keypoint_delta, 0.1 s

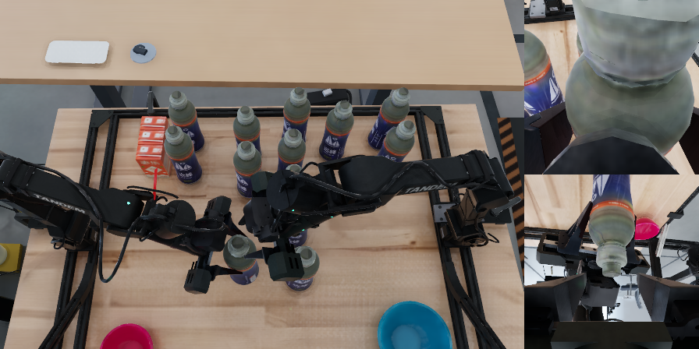R -35 713 207, -71 68 -14, 19 -1 -98, 59. L -55 815 203, 82 54 -18, -21 0 -98, 64. Camera 1018, -1 91 42, 100 1 0

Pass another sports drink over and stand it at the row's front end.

R502501501498501521506501479 L500500500509500540492500460
